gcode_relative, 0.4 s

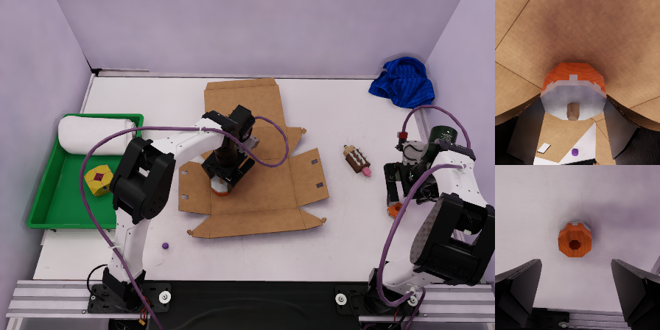R 246 -404 71, 24 4 -97, 10 -100 -1, 78. L 319 88 30, 9 -5 -99, -61 -79 -1, 62. Camera -178 9 943, 52 1 -85, 1 -100 0

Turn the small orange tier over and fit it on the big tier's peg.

T1 G91 G1 X-3.9 Y1.3 Z-34.4 A-0.1 B0.3 C0.0 S73.3
T2 G91 G1 X-0.3 Y-1.1 Z10.1 A-0.2 B-0.1 C0.4 S87.6
